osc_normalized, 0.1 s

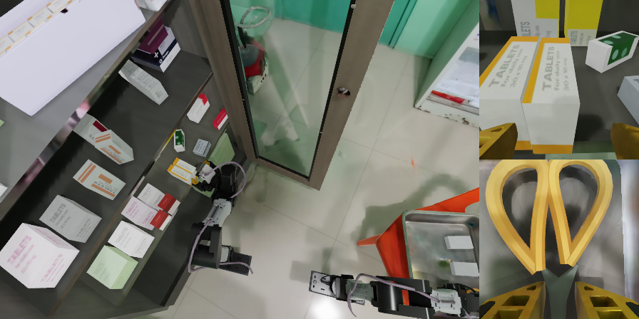R 55 -629 40, 7 -46 -88, -99 -15 0, 20. L 313 402 157, 30 93 -22, 95 -30 3, 66. Camera -14 -2 1273, 34 20 -92, 23 -97 -13

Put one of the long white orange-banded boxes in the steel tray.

[-0.003, 0.000, 0.000, 0.000, 0.000, 0.000, 1.00, 0.016, 0.037, 0.010, 0.003, -0.010, 0.002, -0.41]
